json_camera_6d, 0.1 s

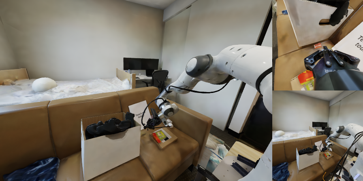R 85 349 856, -78 60 19, -8 -40 91, 3. Camera 736, 1 -96 -29
{"arm": {"position": [0.085, 0.349, 0.856], "rotation": [-0.626, -0.694, -0.356, -0.082, -0.395, 0.915], "gripper": 0.003}}

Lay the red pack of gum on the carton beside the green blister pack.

{"arm": {"position": [0.068, 0.373, 0.858], "rotation": [-0.657, -0.631, -0.413, -0.164, -0.416, 0.895], "gripper": 0.044}}
